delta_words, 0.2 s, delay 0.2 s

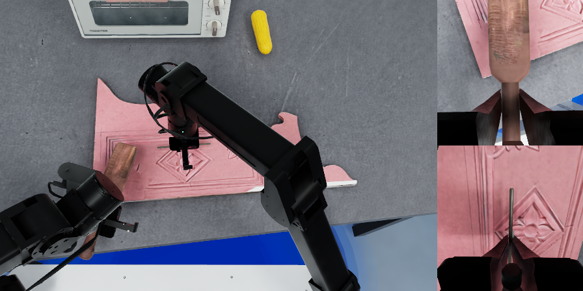R -9 804 331, 3 100 -1, 11 -2 -99, 4. L -160 770 168, 10 94 34, 97 -1 -25, 21. Camera 850, 8 92 38, 100 -9 0

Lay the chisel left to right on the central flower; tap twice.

R right 1 down 11 near 30 tipleft 1 close 4 L left 3 away 1 tipaway 1 ccw 1 tipleft 1 close 21
